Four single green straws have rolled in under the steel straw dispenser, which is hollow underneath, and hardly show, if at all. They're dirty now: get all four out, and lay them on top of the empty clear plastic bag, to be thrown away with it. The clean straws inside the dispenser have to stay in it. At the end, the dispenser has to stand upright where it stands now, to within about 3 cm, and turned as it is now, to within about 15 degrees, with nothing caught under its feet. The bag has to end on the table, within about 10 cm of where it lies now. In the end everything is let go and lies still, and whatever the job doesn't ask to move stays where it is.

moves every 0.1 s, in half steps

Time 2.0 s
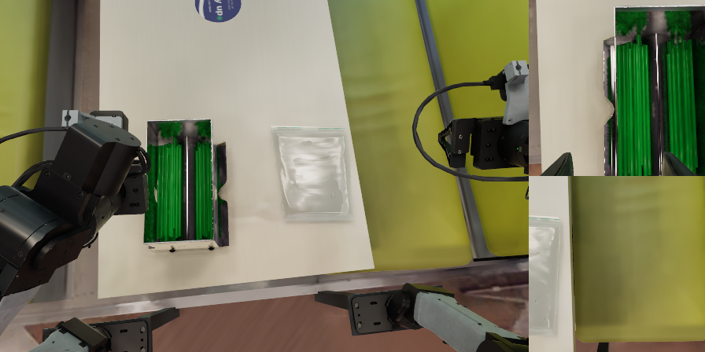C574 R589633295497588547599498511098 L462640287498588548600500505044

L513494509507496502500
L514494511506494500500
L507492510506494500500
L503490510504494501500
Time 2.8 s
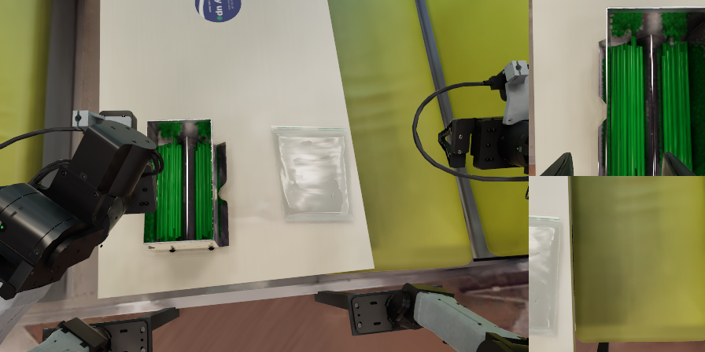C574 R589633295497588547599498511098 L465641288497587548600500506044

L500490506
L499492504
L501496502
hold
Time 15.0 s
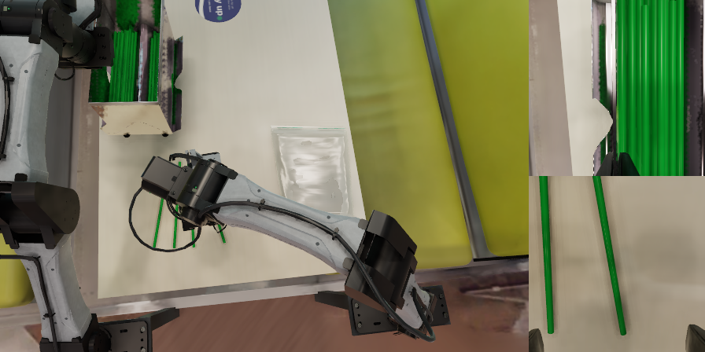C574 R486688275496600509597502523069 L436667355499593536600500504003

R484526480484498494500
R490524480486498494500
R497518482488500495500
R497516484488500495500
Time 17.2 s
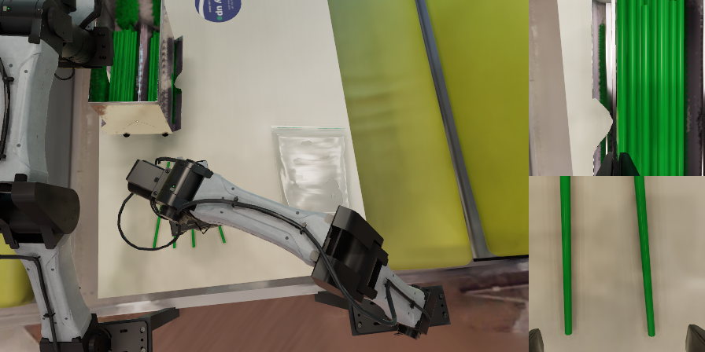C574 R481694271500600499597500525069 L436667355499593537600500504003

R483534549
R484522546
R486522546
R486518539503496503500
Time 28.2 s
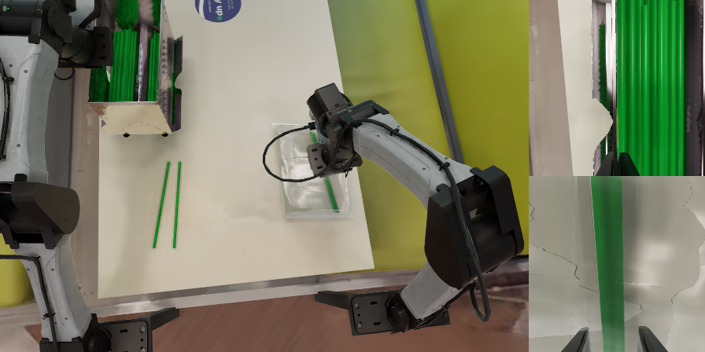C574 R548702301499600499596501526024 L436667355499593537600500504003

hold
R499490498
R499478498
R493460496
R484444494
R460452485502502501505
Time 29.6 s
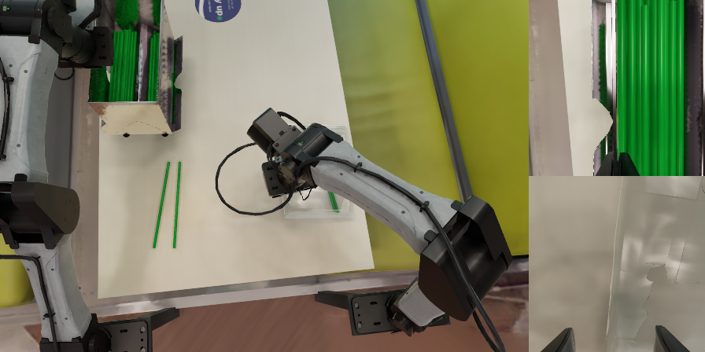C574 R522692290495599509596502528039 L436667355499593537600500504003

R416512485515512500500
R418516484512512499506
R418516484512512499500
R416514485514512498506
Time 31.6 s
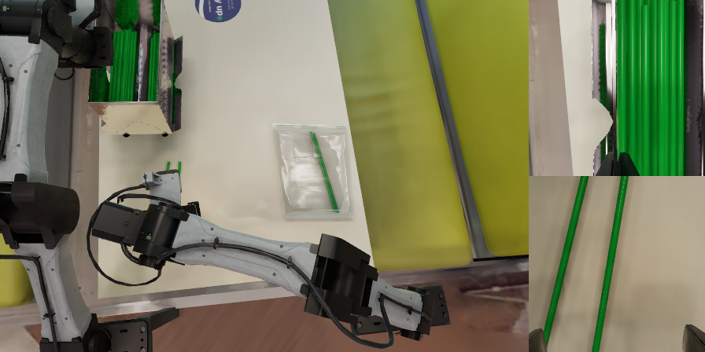C574 R467692272491594532598502522066 L436667355499593537600500504003

R509524508504504493500
R504518505503502495500
R502512501
R501504502
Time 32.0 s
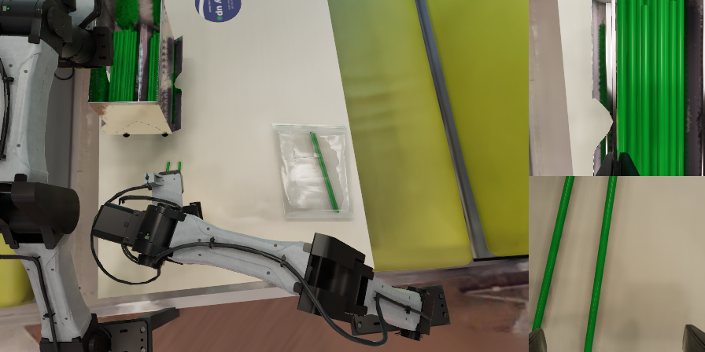C574 R468695273494594534598499521066 L436667355499593537600500504003

R500500500
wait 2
R497508505500496500500
R493514510500494500500
R486532525502486501505
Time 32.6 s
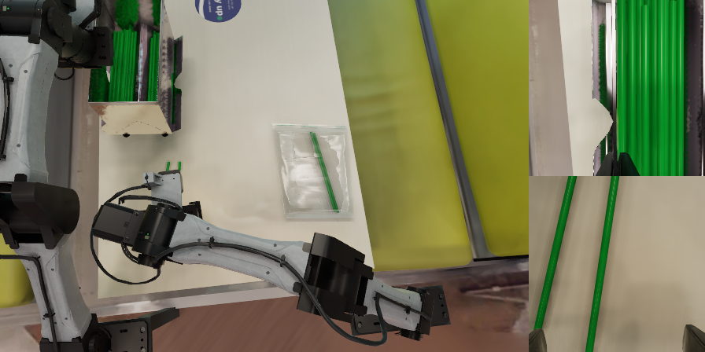C574 R467696273493594535598499521067 L436667355499593537600500504003

R480548537502482501505
R482542532502484501500
R474536531502486501500
R467526524501488502500
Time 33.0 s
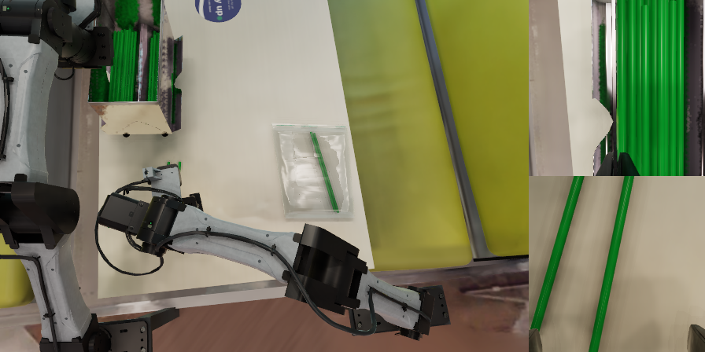C574 R466703278493593535596497527071 L436667355499593537600500504003

R462518521501490504500
R462512521502492506500
R470508519499494504500
R473506516499496504500
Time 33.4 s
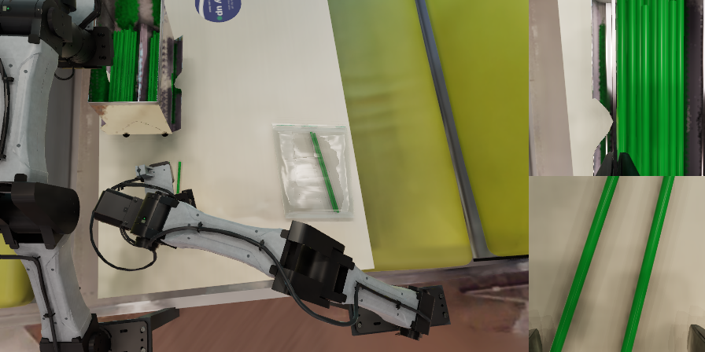C574 R462706281491593536596498529071 L436667355499593537600500504003

R479506512
R489508505
R492510502
R492512502
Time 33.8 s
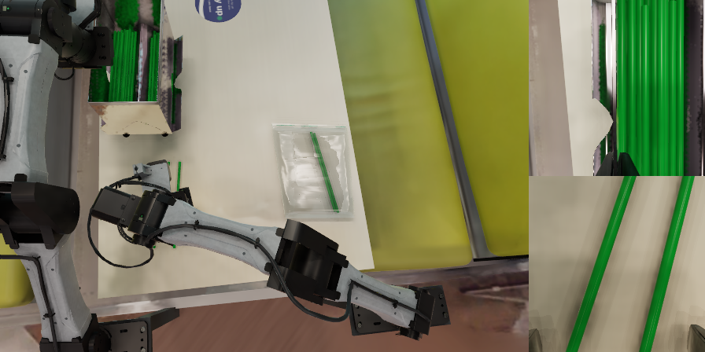C574 R461708282491593536596498529071 L436667355499593537600500504003

R493510504
R490510503
R490506503
R490502503
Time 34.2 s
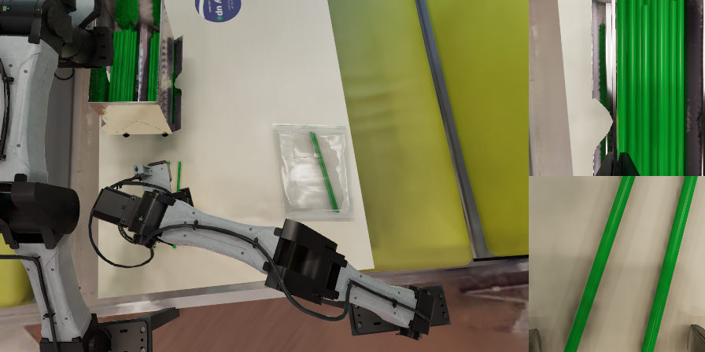C574 R461709282492593536596497529071 L436667355499593537600500504003

R490502503
R492502502
R492502502
R492502502
R494502500
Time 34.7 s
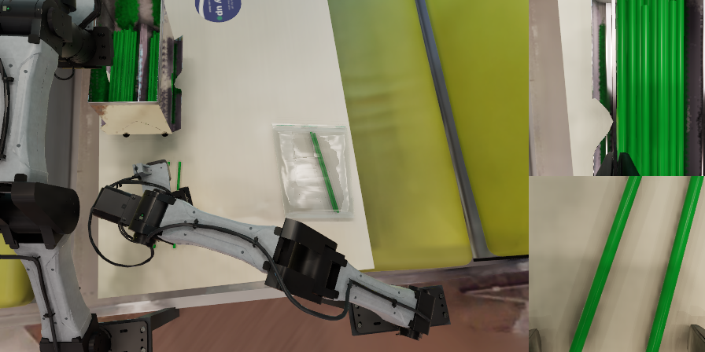C574 R460709282491593536596498530071 L436667355499593537600500504003

R496502499
R497502497
hold
hold
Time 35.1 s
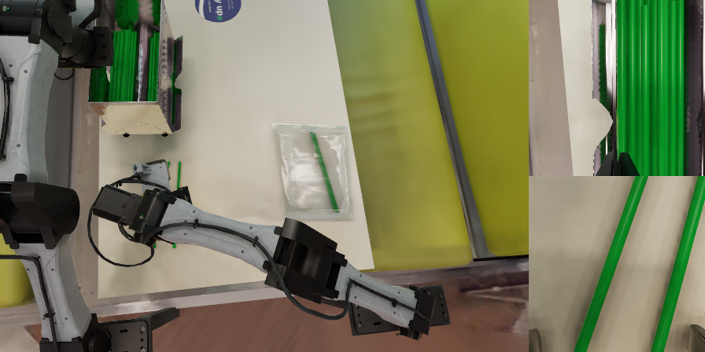C574 R460709282490593535595499530071 L436667355499593537600500504003

hold
hold
R500500500500500500460
R500500500500500500460
R502500499499500498460
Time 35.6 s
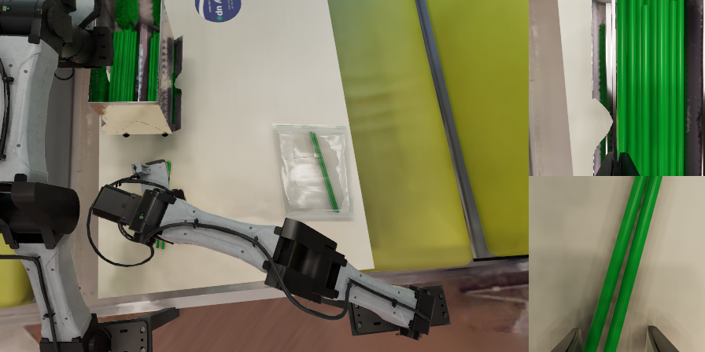C574 R459709282489593535595500530027 L436667355499593537600500504003

R504500499499500498475
R504500499499500498484
R506500498
R506500498
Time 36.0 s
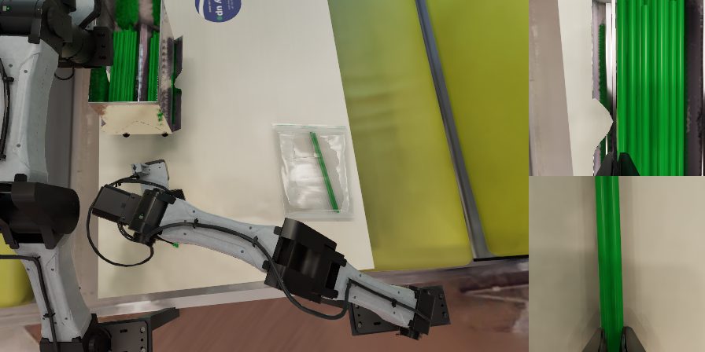C574 R459709282489593535595500530009 L436667355499593537600500504003

R506500498
R506500498
R508490500
R511480501
R522460504
R533438507
R551422512
R556406519
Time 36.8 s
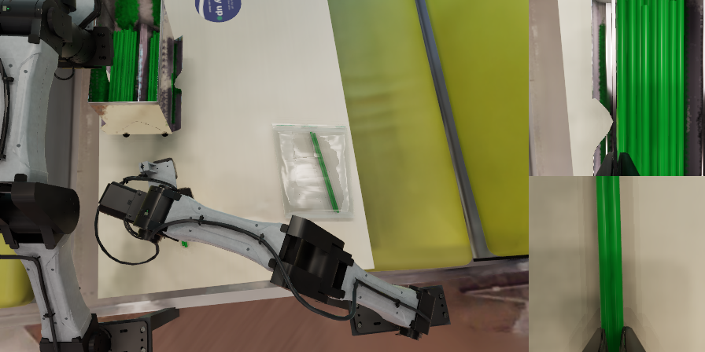C574 R464708282494594533595496530009 L436667355499593537600500504003

R561406522505500509500
R561416524505500511500
R566438525506500513500
R564456527506500513500
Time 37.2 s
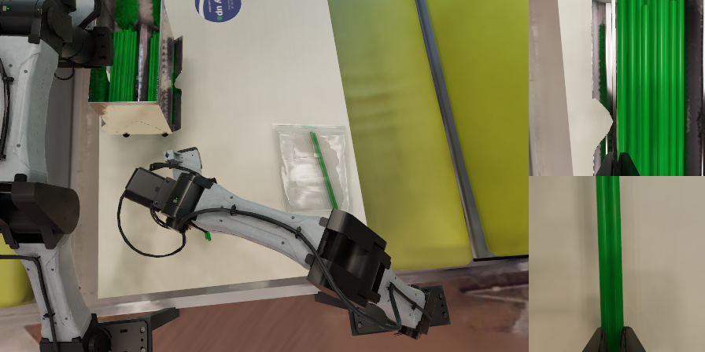C574 R478699285496594533596494529009 L436667355499593537600500504003

R563466530506500515500
R559466531507498517500
R557464531507498517500
R555462532507498517500
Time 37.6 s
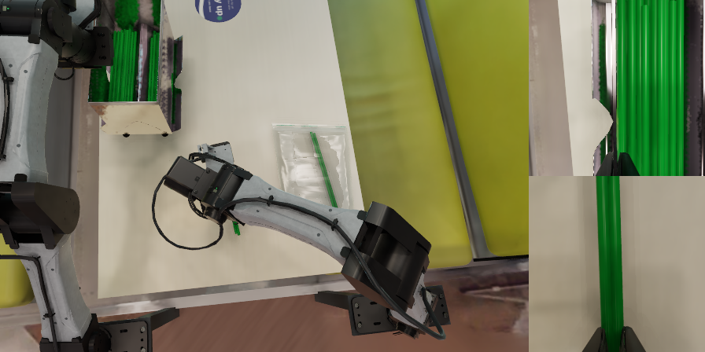C574 R495699288498595532596493527009 L436667355499593537600500504003

R555464532509498516500
R557468531509496516500
R561470530509496516500
R560470533509496516500
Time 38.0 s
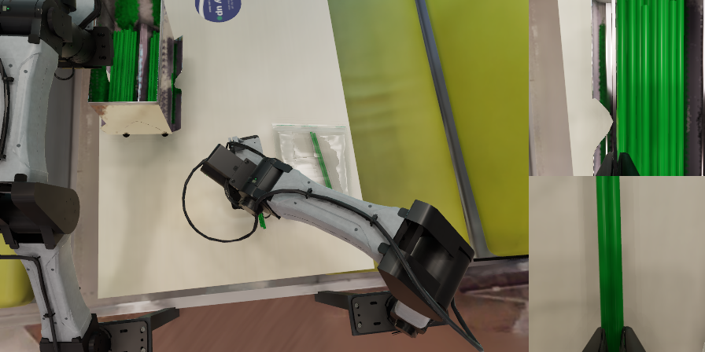C574 R509699292497595531596494527009 L436667355499593537600500504003

R560470533508496514500
R560472533510496514500
R561474530510496514500
R563474530510496512500
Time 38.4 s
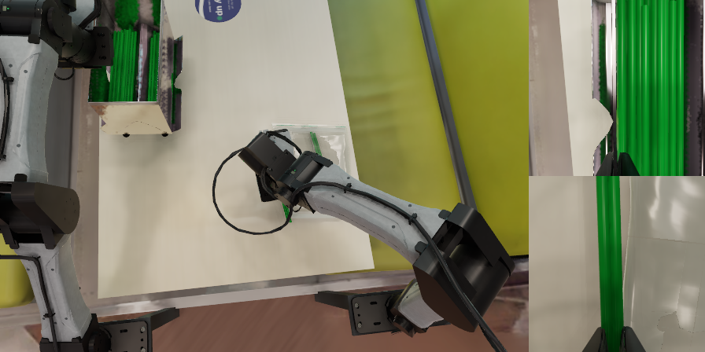C574 R521699295496595531597495526009 L436667355499593537600500504003

R563474532510496512500
R560474533510494512500
R536476525510494512500
R528480523510494512500
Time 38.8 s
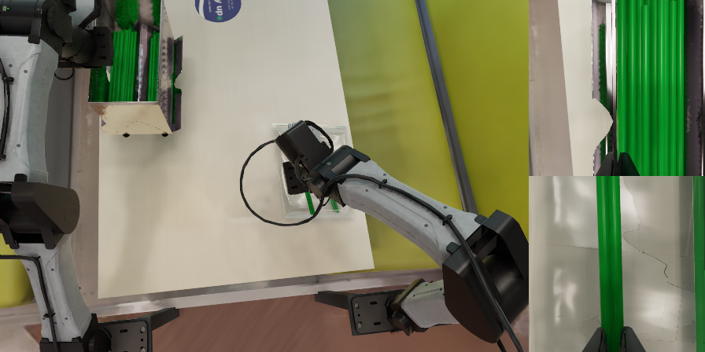C574 R535698298496595531597496524009 L436667355499593537600500504003

R523482522510494512500
R523484520509494510500
R516490520511496509500
R501496516511494509500
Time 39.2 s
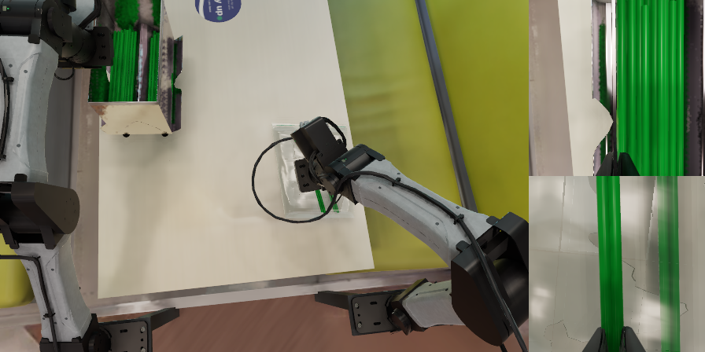C574 R540700299495595530597497525009 L436667355499593537600500504003

R494496514511496509500
R490496515511496509500
R489496518511498509500
R490500515511498509500
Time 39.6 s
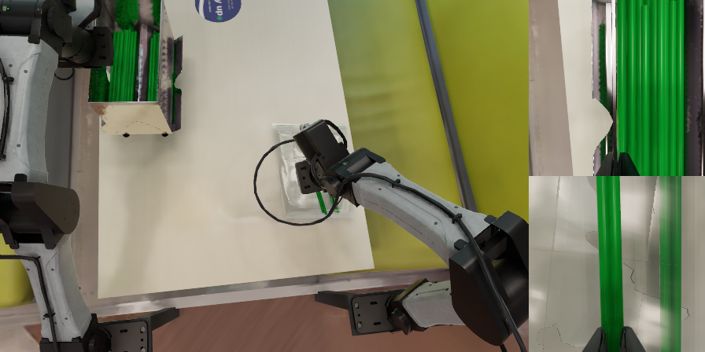C574 R540701299494595531596497527009 L436667355499593537600500504003

R492502515509500510500
R492506515509500508500
R492506515509500508500
R489502514508500506500
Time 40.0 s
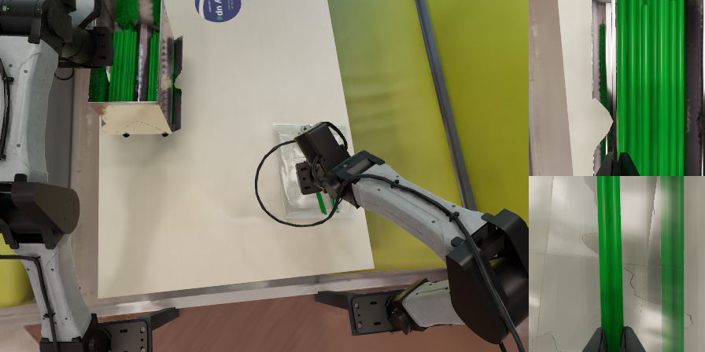C574 R541703300493594532596498527009 L436667355499593537600500504003

R491498513506500507500
R489494514506500507500
R489492514506500507500
R489492514506500507500
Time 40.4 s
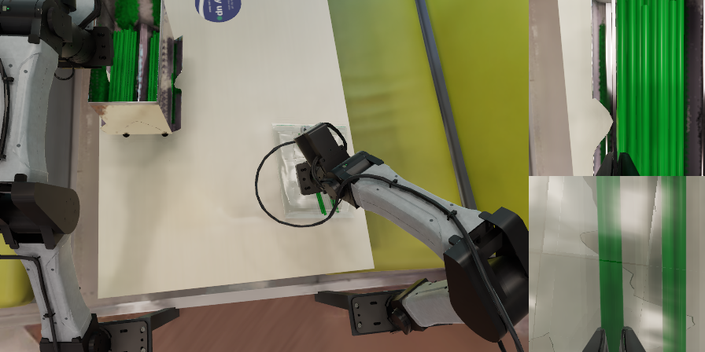C574 R541704299493595532596498527008 L436667355499593537600500504003

R489490514508500506500
R491490511506500507500
R494492508506500505500
R497494505
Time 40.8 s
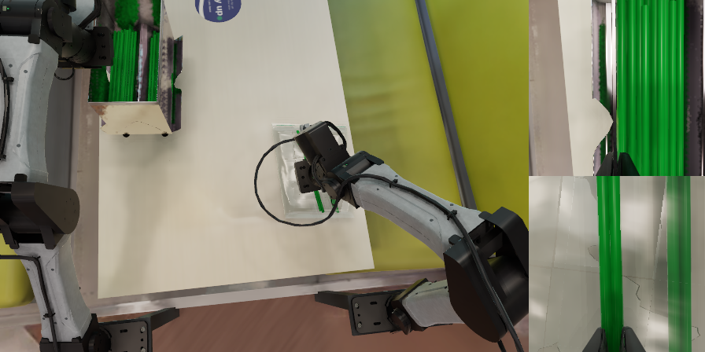C574 R540704301491594534596499527008 L436667355499593537600500504003

R499494502
hold
hold
hold
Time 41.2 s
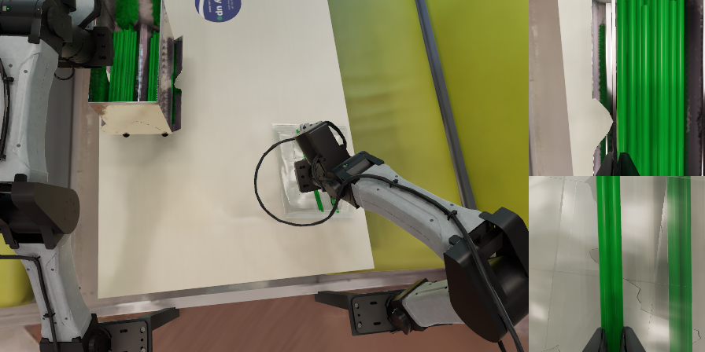C574 R539703301491593535596500527008 L436667355499593537600500504003

hold
hold
hold
hold
hold
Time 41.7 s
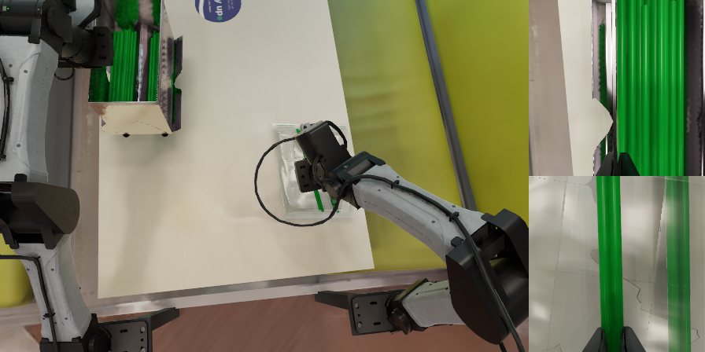C574 R539703301490593535596500527008 L436667355499593537600500504003

R501502498500500500516
R501502498500500500516
R499502498500500500511
R499500502
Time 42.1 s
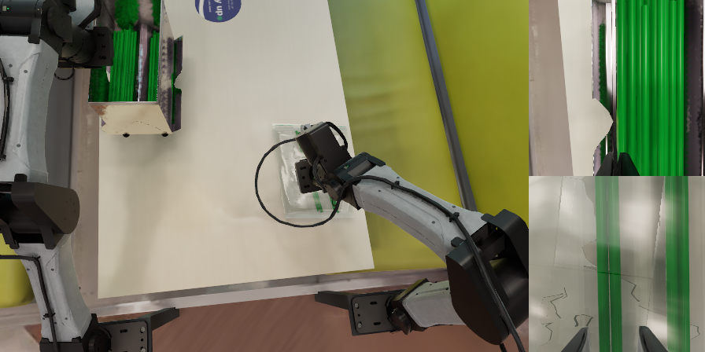C574 R540703301491593535596500527024 L436667355499593537600500504003

hold
hold
R499488502 L504502493
R499476502 L508502483
R499450502 L517502458
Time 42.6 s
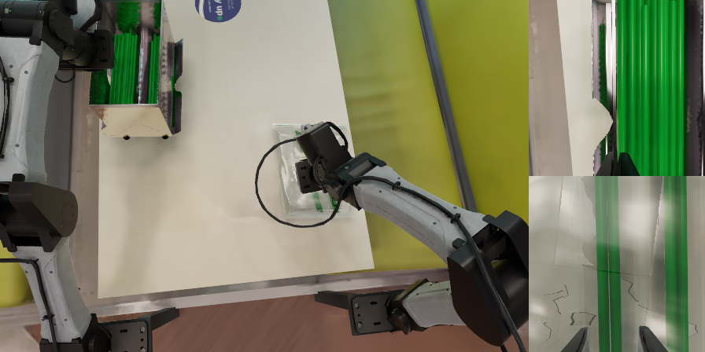C574 R540703301491593535596500527024 L436668354499593536600500504003

R499426502 L524496441
R501410502 L534486430
R509410495 L543478431511500501497
R525420484493500496500 L546482437513500500497
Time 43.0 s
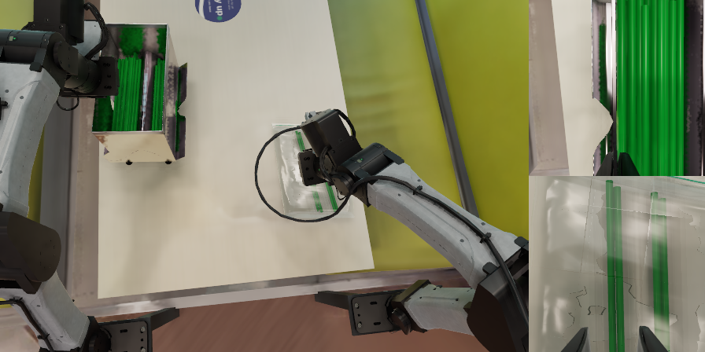C574 R539690302488592538596501527024 L439669340498595532600501504003

R535426477490500495500 L543492440510498499497
R540426474488500493500 L538502437506496500497
R540424472488498495500 L533510434504496501497
R538424472488498495500 L532512430502496501497
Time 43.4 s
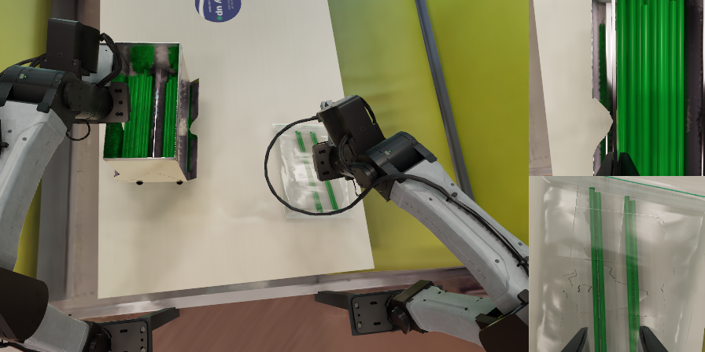C574 R544676301490593537597501526024 L447668326500594535600500502003

R539426470488498495500 L531512428502496501497
R531442472490496495500 L534510430504494501497
R526456474491496496500 L534512432505494503497
R517478478491496496500 L533514434503494503497
